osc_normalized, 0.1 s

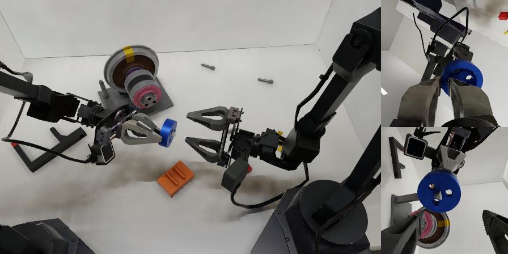R 203 -50 230, 45 90 1, 17 -9 98, 68. L 197 25 229, -47 -88 -6, 77 -38 -51, 10. Camera -119 -3 715, 56 -8 -83, -15 -99 -1

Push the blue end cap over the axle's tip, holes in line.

[-0.019, -0.001, 0.002, 0.011, 0.014, 0.018, -1.00, 0.007, -0.003, 0.012, -0.020, -0.002, 0.010, 1.00]
